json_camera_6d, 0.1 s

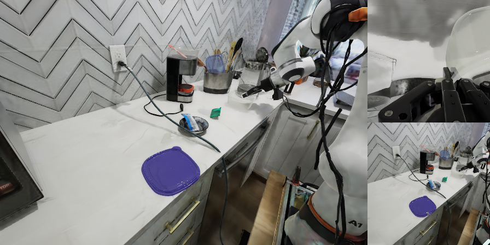R 376 -165 963, -65 33 68, -66 19 -72, 6. Camera 408, 6 -84 -53
{"arm": {"position": [0.376, -0.165, 0.963], "rotation": [0.368, 0.925, -0.100, -0.664, 0.186, -0.724], "gripper": 0.006}}

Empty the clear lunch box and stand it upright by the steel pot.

{"arm": {"position": [0.377, -0.165, 0.963], "rotation": [0.365, 0.926, -0.100, -0.666, 0.184, -0.723], "gripper": 0.000}}
